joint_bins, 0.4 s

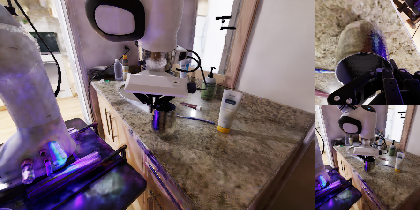R joints -11 -27 -41 -161 2 136 -90, 274 -218 104, 20 25 -95, -65 75 7, 6. Camera -20 -506 325, 66 60 -45, 68 -73 2

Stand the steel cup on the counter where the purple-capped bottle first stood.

127 128 129 127 129 129 128 0
